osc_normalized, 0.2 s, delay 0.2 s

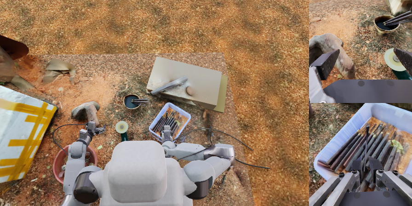R 399 -156 91, 66 -4 -75, 1 -100 5, 16. L 420 330 229, 77 -22 -60, -28 -96 -1, 101. Camera -12 -34 1569, 39 -2 -92, -3 -100 1

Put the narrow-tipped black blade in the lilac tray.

[0.071, 0.059, 0.019, -0.044, 0.025, 0.110, 0.68, 0.000, 0.000, 0.000, 0.000, 0.000, 0.000, -1.00]
